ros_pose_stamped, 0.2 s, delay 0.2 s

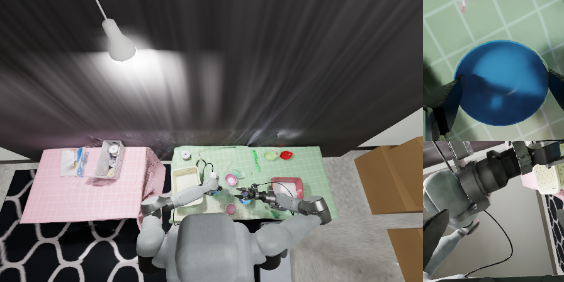R 287 -161 235, 16 99 1, -25 5 -97, 99. L 352 -33 50, 9 -8 -99, -26 -97 5, 73. Camera 64 -20 1560, 41 0 -91, -3 -100 -1
right_pose: {position: {x: 0.2868, y: -0.1615, z: 0.2346}, orientation: {x: -0.688, y: 0.150, z: 0.035, w: 0.709}}
right_gripper: {position: 0.0991}
left_pose: {position: {x: 0.3517, y: -0.0332, z: 0.0498}, orientation: {x: 0.990, y: -0.128, z: 0.052, w: 0.033}}
left_gripper: {position: 0.0735}

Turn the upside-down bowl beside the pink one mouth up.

right_pose: {position: {x: 0.2868, y: -0.1617, z: 0.2345}, orientation: {x: -0.689, y: 0.149, z: 0.035, w: 0.709}}
right_gripper: {position: 0.1004}
left_pose: {position: {x: 0.3518, y: -0.0309, z: 0.0238}, orientation: {x: 0.990, y: -0.129, z: 0.052, w: 0.023}}
left_gripper: {position: 0.0600}
